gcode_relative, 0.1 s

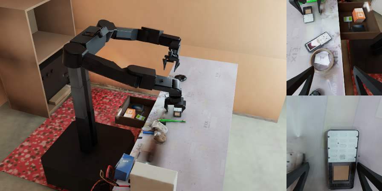R 585 -36 15, 0 19 -98, 98 21 4, 86. L 460 264 132, -1 -71 -70, -100 1 0, 72. Camera 900 -1533 1167, -28 78 -56, 94 33 0

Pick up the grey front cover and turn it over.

T1 G91 G1 X-0.5 Y-0.5 Z0.2 A-0.5 B-0.1 C-0.1 S43.5
T2 G91 G1 X0.0 Y0.0 Z0.0 A0.0 B0.0 C0.0 S78.4
